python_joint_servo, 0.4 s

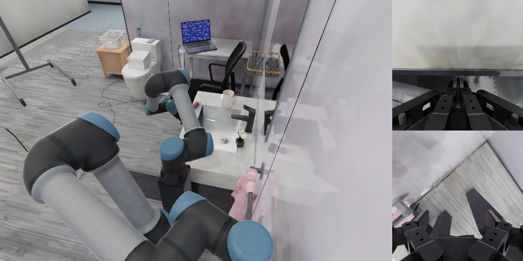R joints -203 -117 116 -89 -91 17, 324 -245 878, -1 0 -100, -64 -77 1, 85. L joints -237 -159 -79 -60 53 132, -89 906 343, 71 1 -71, 1 -100 0, 1. Camera 269 -397 1557, -16 70 -69, 97 23 0
right.servo_j([-3.541, -2.046, 2.031, -1.548, -1.580, 0.292])
right.gripper.move(0.085)
left.servo_j([-4.139, -2.776, -1.380, -1.051, 0.929, 2.301])
left.gripper.move(0.001)

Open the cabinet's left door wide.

left.servo_j([-4.139, -2.787, -1.339, -0.986, 0.971, 2.208])
left.gripper.move(0.000)
